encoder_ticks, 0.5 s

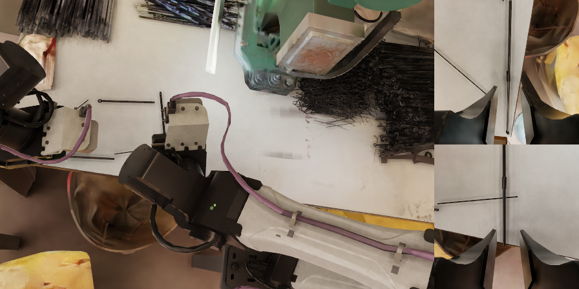R joints 70 78 37 -25 33 49, 155 -87 40, 63 14 -77, 23 -97 1, 28. L joints -42 69 33 -27 21 35, 149 117 40, 6 -55 -83, -99 -12 1, 29. Camera 3 -16 703, 29 -21 -94, 10 -96 24
2844,2936,2469,1763,2420,2610,28,1567,2830,2420,1738,2291,2450,29

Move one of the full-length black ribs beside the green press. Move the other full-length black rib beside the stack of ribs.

2845,2941,2466,1770,2419,2611,28,1568,2837,2415,1748,2295,2453,28
